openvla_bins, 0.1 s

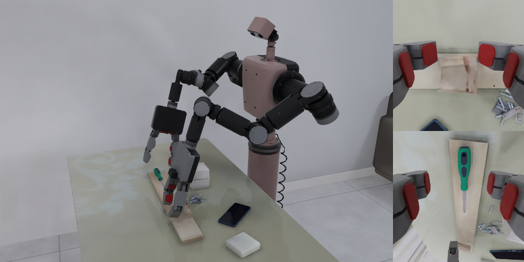R -176 149 1839, -23 97 5, 92 20 32, 106. L -103 302 1512, -29 92 24, -29 -33 90, 50. Camera 857, 0 -94 -34

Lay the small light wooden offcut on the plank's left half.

128 128 128 128 128 128 255 128 130 129 128 128 128 89
